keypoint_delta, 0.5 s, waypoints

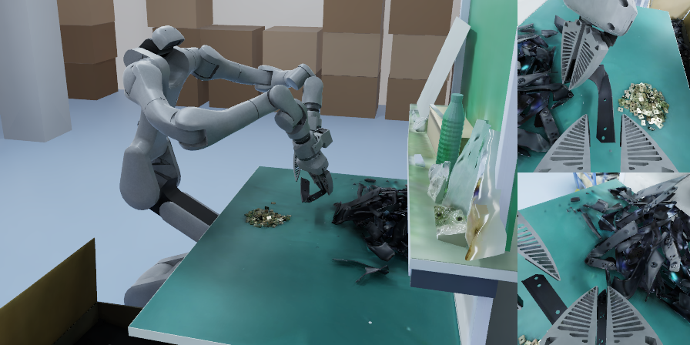R 228 698 1744, 39 86 34, 67 -1 -74, 13. L 165 690 1833, -9 82 -56, -100 -7 6, 54. Camera 812, 0 34 94, 100 0 0

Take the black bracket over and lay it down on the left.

R500500500509500490491500509 L497514493494499500503501500
